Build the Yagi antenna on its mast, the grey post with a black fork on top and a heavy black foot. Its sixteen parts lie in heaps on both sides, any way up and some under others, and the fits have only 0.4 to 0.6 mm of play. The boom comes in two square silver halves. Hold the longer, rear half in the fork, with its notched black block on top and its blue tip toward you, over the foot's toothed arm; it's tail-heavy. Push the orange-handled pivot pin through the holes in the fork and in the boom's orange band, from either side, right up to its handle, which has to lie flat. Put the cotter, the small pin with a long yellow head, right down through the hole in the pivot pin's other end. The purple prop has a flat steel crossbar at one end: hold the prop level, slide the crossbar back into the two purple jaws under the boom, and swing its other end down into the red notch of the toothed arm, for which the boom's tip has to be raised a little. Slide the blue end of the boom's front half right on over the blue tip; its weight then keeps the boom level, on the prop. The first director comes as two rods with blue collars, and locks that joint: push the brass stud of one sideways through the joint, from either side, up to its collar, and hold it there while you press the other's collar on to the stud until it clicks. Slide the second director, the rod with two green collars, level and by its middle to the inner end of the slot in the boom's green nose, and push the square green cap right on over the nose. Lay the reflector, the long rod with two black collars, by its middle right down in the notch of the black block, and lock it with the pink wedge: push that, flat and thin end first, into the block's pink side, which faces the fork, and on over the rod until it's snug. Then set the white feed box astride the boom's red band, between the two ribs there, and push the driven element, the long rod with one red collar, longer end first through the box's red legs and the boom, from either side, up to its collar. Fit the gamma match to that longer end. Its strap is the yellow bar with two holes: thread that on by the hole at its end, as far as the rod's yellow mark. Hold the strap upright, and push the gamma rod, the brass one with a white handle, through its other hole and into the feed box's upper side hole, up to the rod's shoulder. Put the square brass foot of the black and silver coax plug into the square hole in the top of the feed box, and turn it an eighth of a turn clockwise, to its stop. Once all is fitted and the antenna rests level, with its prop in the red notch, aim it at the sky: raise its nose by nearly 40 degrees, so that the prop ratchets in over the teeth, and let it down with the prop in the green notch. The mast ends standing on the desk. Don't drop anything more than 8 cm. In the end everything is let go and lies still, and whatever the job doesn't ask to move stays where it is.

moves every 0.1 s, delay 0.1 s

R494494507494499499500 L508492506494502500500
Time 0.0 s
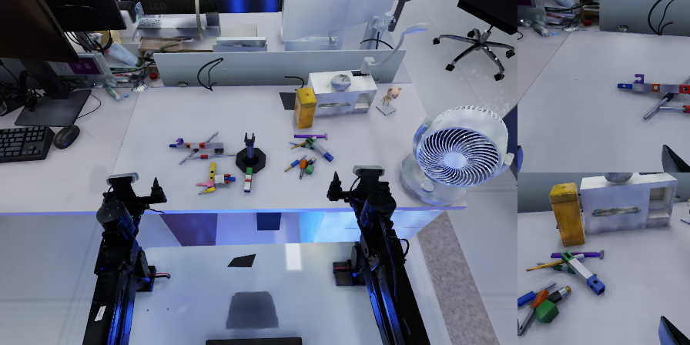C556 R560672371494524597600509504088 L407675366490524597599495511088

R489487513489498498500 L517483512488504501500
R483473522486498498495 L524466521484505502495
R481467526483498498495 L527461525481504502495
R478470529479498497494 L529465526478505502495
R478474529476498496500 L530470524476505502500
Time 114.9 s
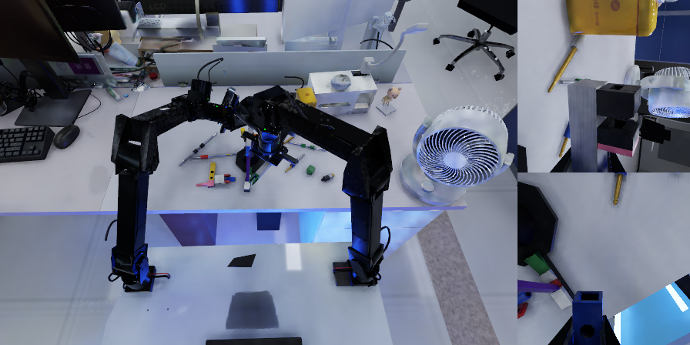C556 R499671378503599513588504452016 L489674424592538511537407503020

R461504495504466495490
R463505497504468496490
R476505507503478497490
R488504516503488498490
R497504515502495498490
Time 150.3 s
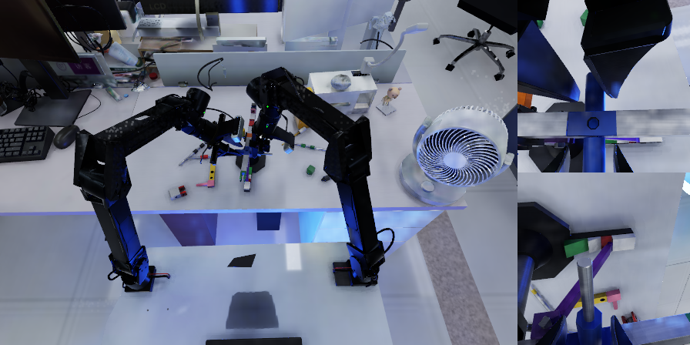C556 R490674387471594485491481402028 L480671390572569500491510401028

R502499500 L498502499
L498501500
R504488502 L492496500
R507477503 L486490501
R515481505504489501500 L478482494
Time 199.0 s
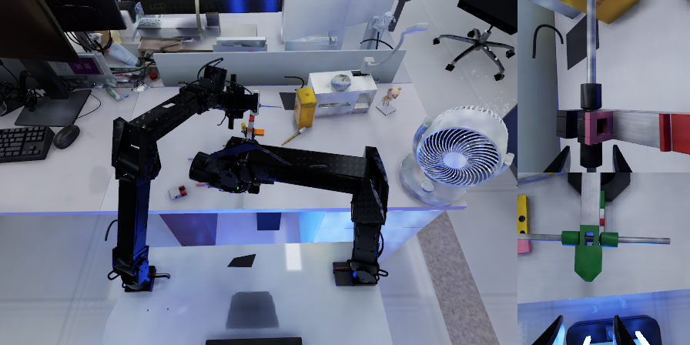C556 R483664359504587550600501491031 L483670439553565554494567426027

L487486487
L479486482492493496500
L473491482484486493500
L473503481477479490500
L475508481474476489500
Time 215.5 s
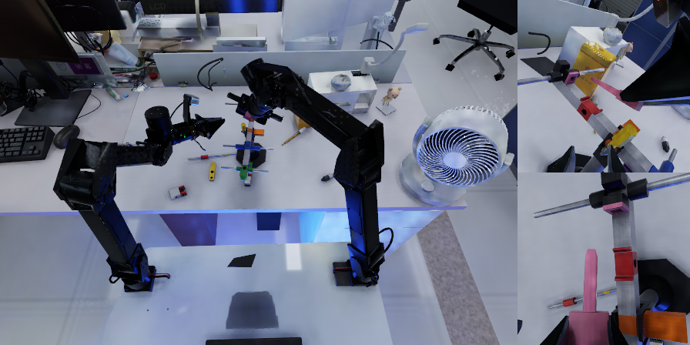C556 R485662417476587544593533486023 L465661413585511552552462423021

R511515512499496470490 L492512516531501508500
R511512509499497477490 L494508514527501507500
R510511505500498482490 L495506512523501506500
R508506501500499489490 L498501507514501503500
R507500500500500494490 L499499504507500501500
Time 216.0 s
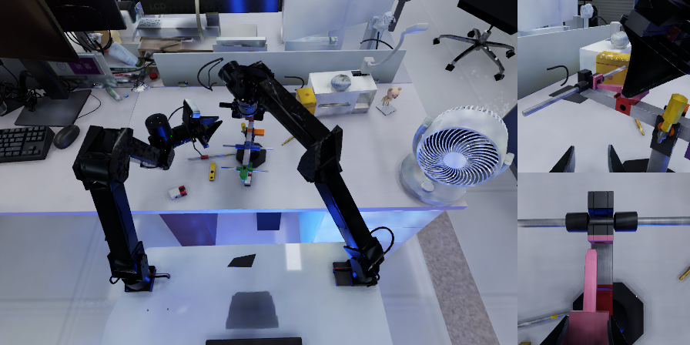C556 R486668421501590543600503491023 L462667418586502552552497414021

R505497499 L500497502
R505497499 L500499502
R505498500 L499500502
R504498500 L499500502
R503499500
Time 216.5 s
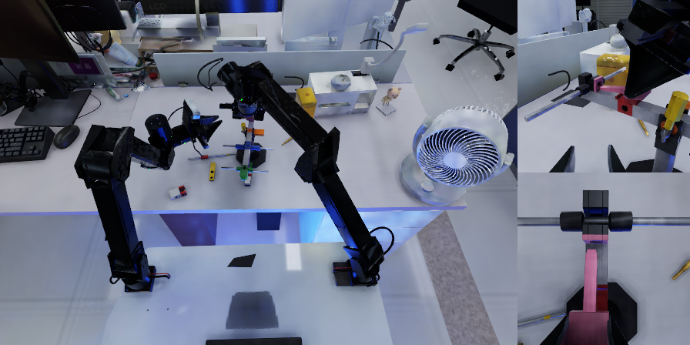C556 R487667421503590543600501491023 L462666419586501551551499414021

R502500500
hold
R500498500
R500498500
R500498500
R500498500
R500498500
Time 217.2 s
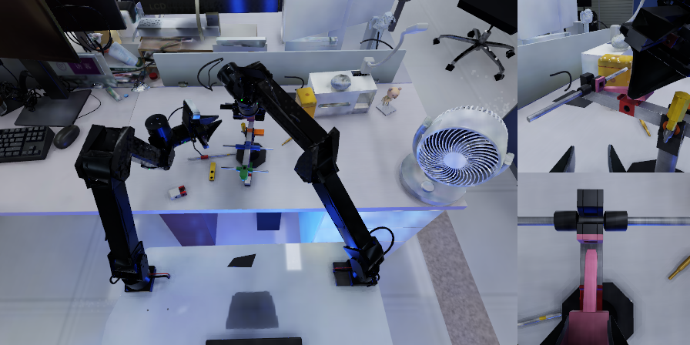C556 R488668421504590543600500491023 L462666419585501552552500415021

R500498501
hold
hold
R501502499
R500502499
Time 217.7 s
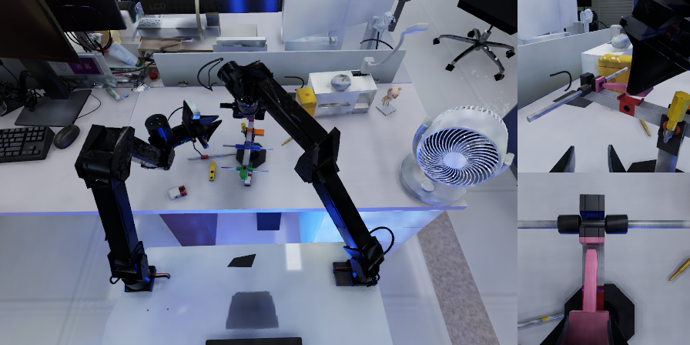C556 R487667421503590544600501491023 L462666419585501552552500415021

hold
hold
hold
hold
R501500502
R501500503
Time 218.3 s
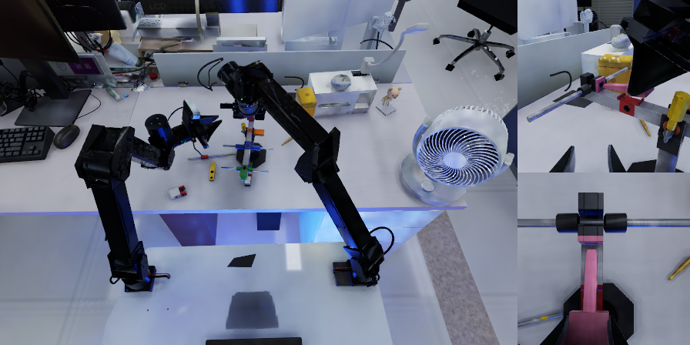C556 R487667421503590544600501491023 L462666419585501552552500415021

R502501503
R502503502
R501503502
R500502502
R500502502
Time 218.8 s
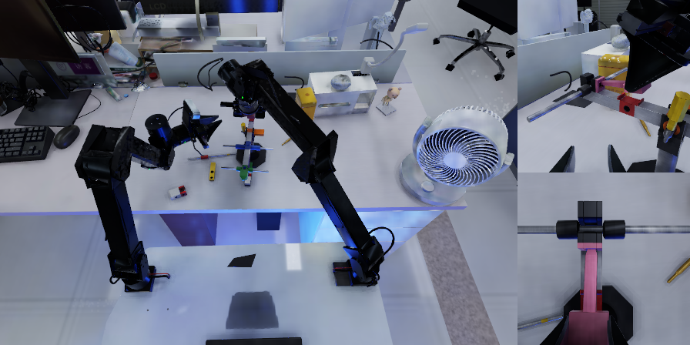C556 R488667422504590544600500491023 L462666419585501552552500415021

R500502502
R501502503
R501502504
R500502504
R500501504500500501490
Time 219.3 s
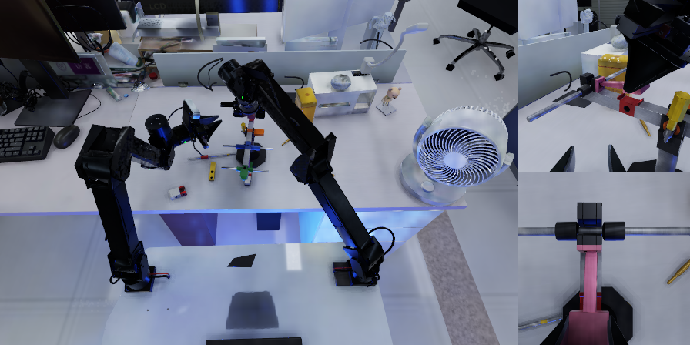C556 R488667423504590544600500491023 L462666419585501552552500415021

R500500503
R499500503
hold
hold
hold
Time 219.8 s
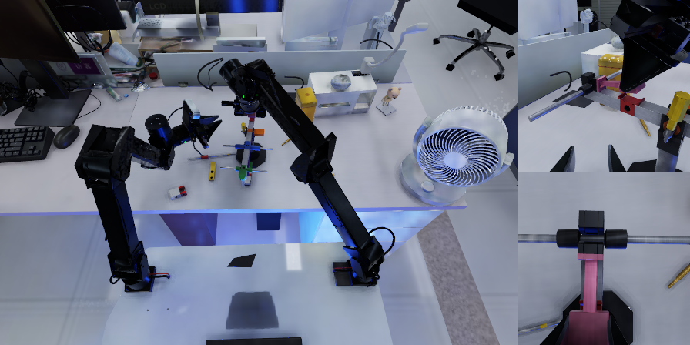C556 R488667424503590544600501491023 L462666419585501552552500415021

hold
hold
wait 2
R500501500501500500490
R500501501503501499490
R500502501504501499490
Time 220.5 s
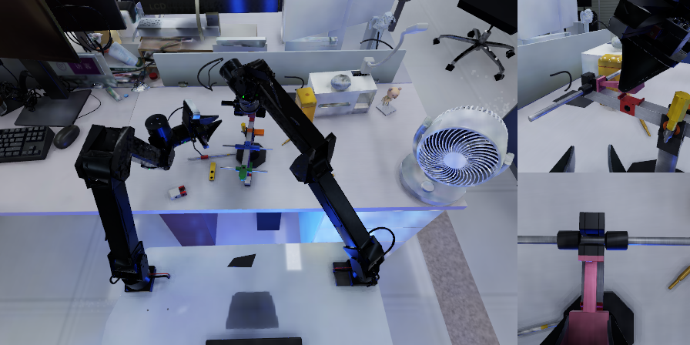C556 R488667424503590544600501491023 L462666419585501552552500415021

R500502502505501499490
R500502504505502497490
R501501502503502497490
hold
R501498500
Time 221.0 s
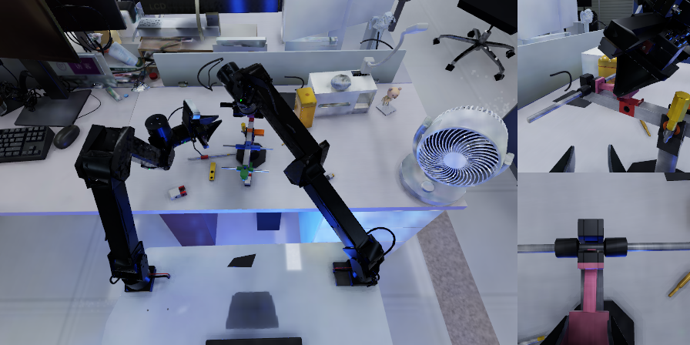C556 R488669426507587548599498490023 L462666419585501552552500415021

R500495500
R500496500
R500497500
R500497500
R500498500
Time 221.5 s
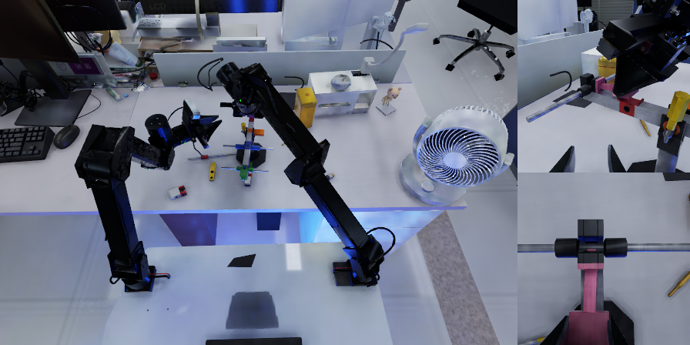C556 R488668425506587548599499489023 L462666419585501552552500415021

hold
hold
hold
R500499500501500500515
R500499500501500500515
R501501501500500500513
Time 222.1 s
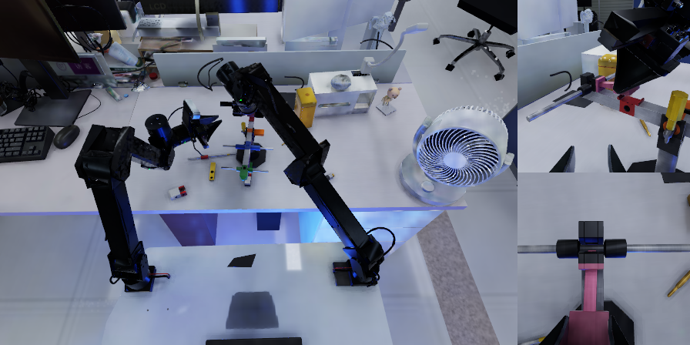C556 R488666426506586551599500489035 L462666419585501552552500415021

R500506499
R500505500
R500503500
hold
R500498498
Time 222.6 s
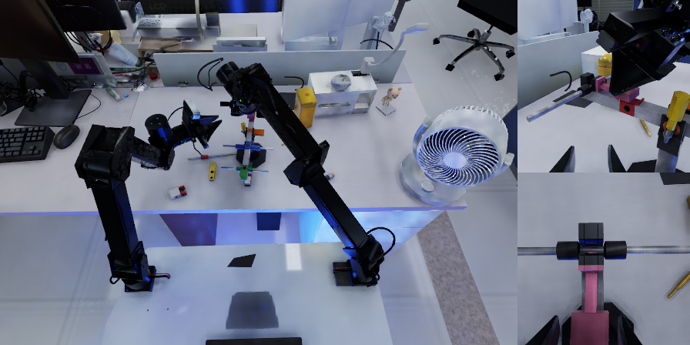C556 R488668426506587549599499489037 L462666419585501552552500415021

R500495497
R499490495
R498484494503500501500
R496481493504500501500
R498483491503500500500
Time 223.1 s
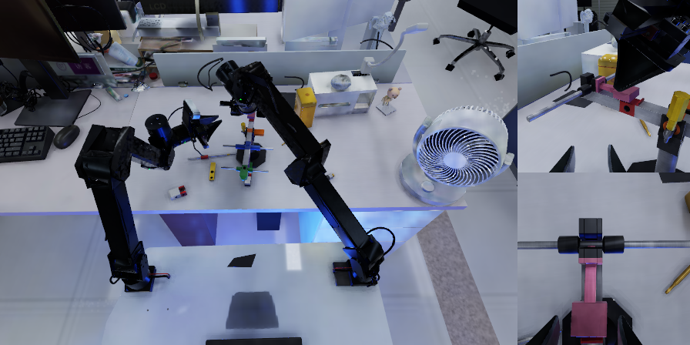C556 R487664424506586550599499489037 L462666419585501552552500415021

R500490494
R502491498
R503494500
R502495500
R502495500
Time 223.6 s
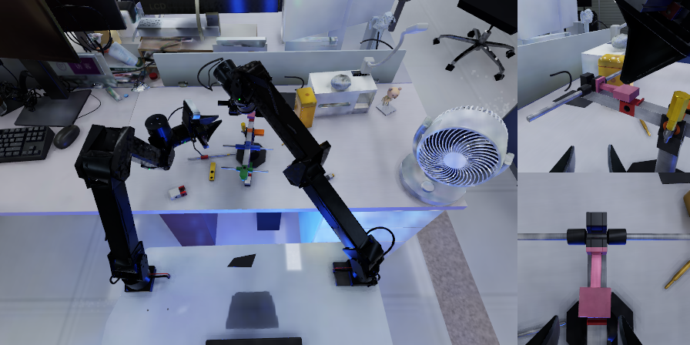C556 R487663422506586551599499490037 L462666419585501552552500415021

R502496500
R501495500
R501496500
R500498500
hold
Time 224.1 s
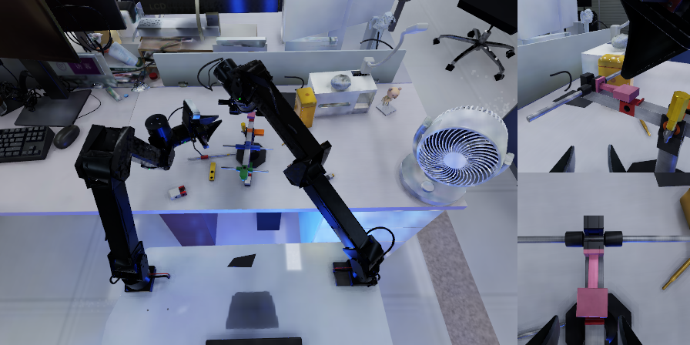C556 R487662422506586551599499489037 L462666419585501552552500415021

hold
R499500500
R498499502
R497498504502500500500
R496496507504500501500
R496498506503500501500
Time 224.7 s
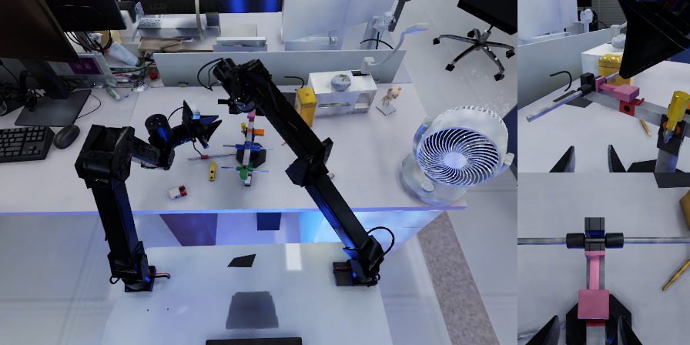C556 R487661423507585553599499489037 L462666419585501552552500415021

R497501505503500500500
R499502504
R501506501502500499500
R503512498501499499500
R504512497
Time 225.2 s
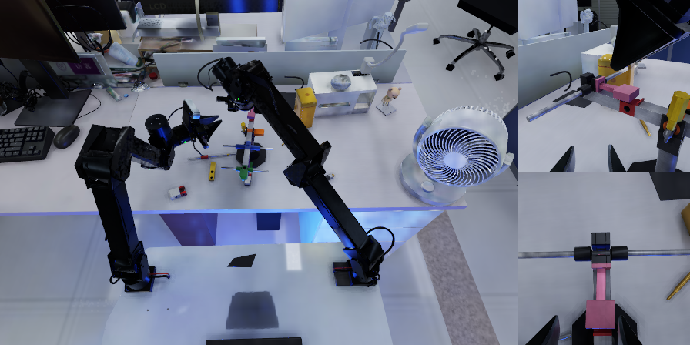C556 R486660424506583556599500488037 L462666419585501552552500415021

R504511496502499500500
R504510496503499501500
R504509497503499501500
R503509497504499501500
R504508497504499501500
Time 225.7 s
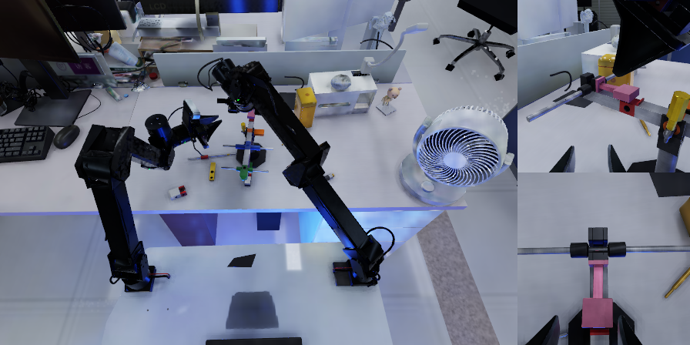C556 R487662424507583555599499488037 L462666419585501552552500415021

R504505497504499502500
R504504497504499502500
R503504496504499502500
R503504496505499502500
R503504496505499502500
R503503496505499502500
R503503496505499502500
R503503496505499502500
R503503496505499502500
R503503496505499502500
R503503496505499502500
R500500501500500500500
R498498502501500500500
R496495505503500500500
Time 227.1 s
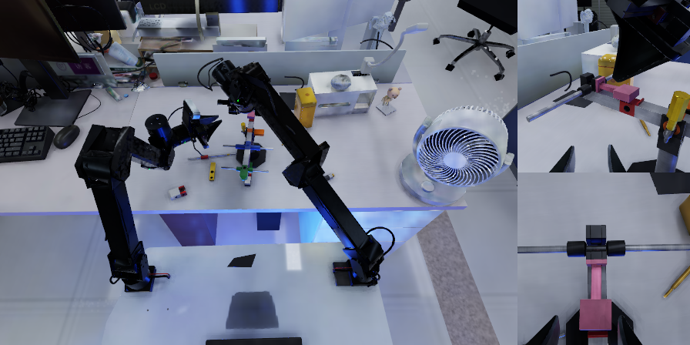C556 R487664424509584553599497488037 L462666419585501552552500415021

R494488508506499501500
R492485510508499501500
R492486510509499501500
R493486510509498500500
R494487508510498500500
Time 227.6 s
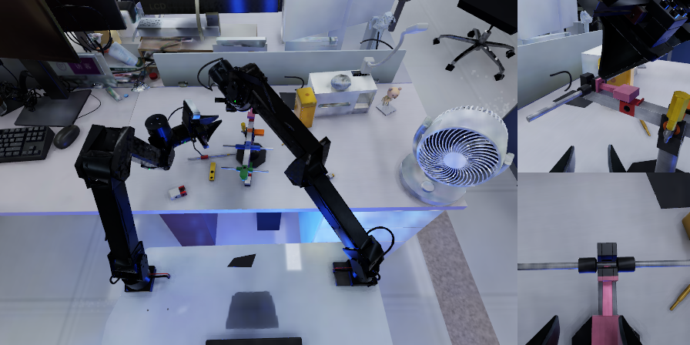C556 R485661428508580560599499488037 L462666419585501552552500415021

R496492506509499499500
R498498502508499498500
R501497500509498499500
R503496499511498500500
R505498497514498500500
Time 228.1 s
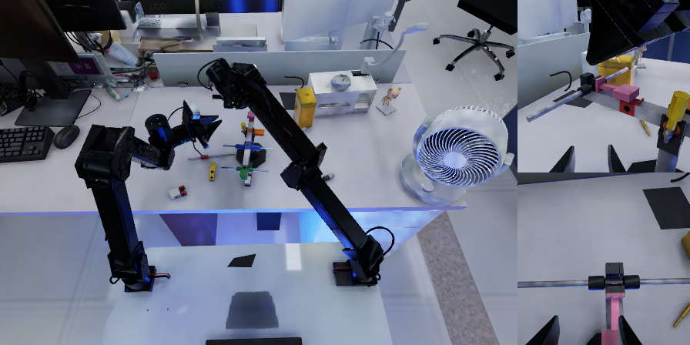C556 R483658430509574567599499488037 L462666419585501552552500415021

R507498494516498500500
R509501491516497501500
R512504489516496504500
R515505488517496504500
R517506486517496504500
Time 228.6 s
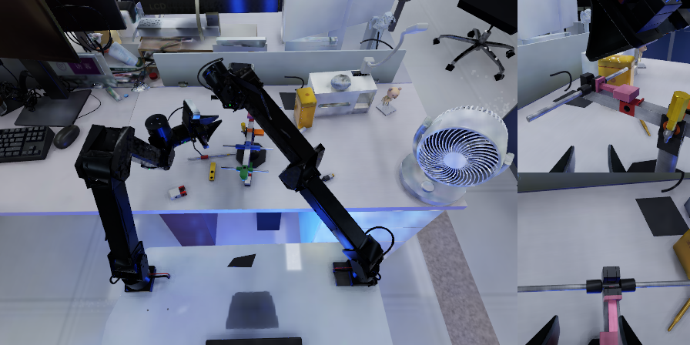C556 R483657430513570570599496485037 L462666419585501552552500415021

R517506485517495503500
R517506484517495503500
R517507484517495503500
R517507484517495503500
R517507484517495503500
R517507484517495503500
R517507484517495503500
R517507484517495503500
R517507484517495503500
R517507484517495503500
R517507484517495503500
R517507484517495503500
R517507484517495503500
R517507484517495503500
R517507484517495503500
R497497503500500500500
R495496505502499501500
R495491505503499503500
R498490502502499502500
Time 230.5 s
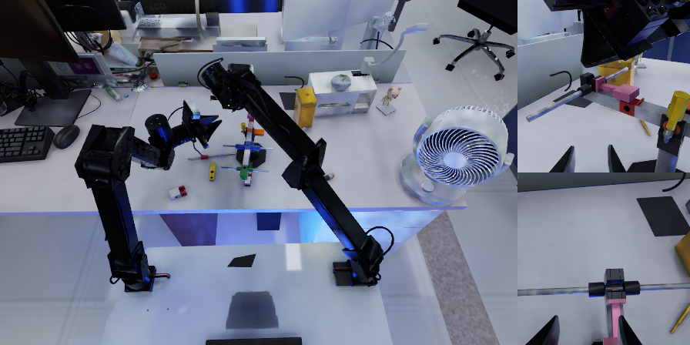C556 R482658431513570570599496485037 L462666419585501552552500415021

R500494499
R500495499
R500495499
R500494499
R499496499
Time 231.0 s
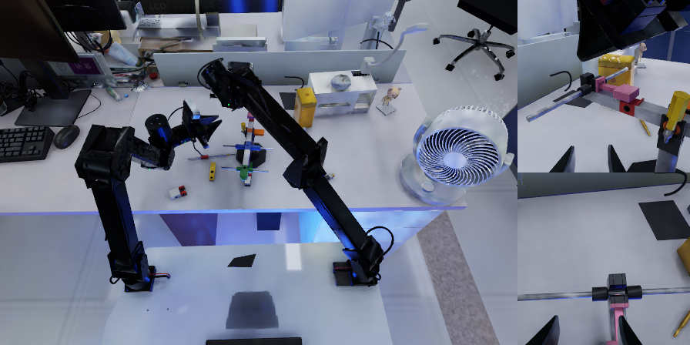C556 R482656432513569571599497485037 L462666419585501552552500415021

hold
hold
hold
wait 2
R502502497
R504504495
